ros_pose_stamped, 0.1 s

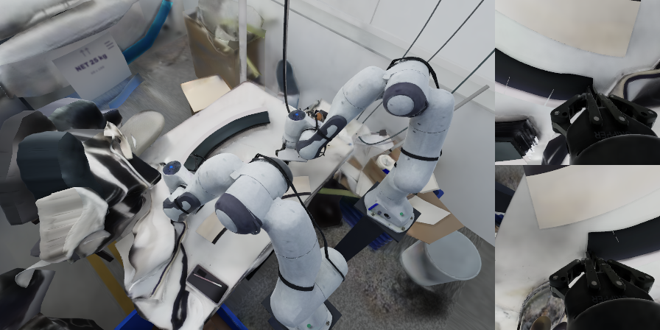R 454 -142 19, 0 0 -100, 74 67 0, 9. L 575 382 16, -2 0 -100, -33 94 1, 9. Camera 17 525 1139, 42 -38 -83, -67 -74 0
right_pose: {position: {x: 0.4539, y: -0.1424, z: 0.0193}, orientation: {x: -0.405, y: -0.914, z: 0.000, w: 0.002}}
right_gripper: {position: 0.0087}
left_pose: {position: {x: 0.5752, y: 0.3821, z: 0.0162}, orientation: {x: 0.169, y: -0.986, z: -0.002, w: 0.009}}
left_gripper: {position: 0.0086}

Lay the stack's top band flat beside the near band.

right_pose: {position: {x: 0.4505, y: -0.1442, z: 0.0233}, orientation: {x: -0.405, y: -0.914, z: 0.001, w: 0.000}}
right_gripper: {position: 0.0005}
left_pose: {position: {x: 0.5705, y: 0.3799, z: 0.0210}, orientation: {x: 0.167, y: -0.986, z: 0.001, w: 0.006}}
left_gripper: {position: 0.0000}
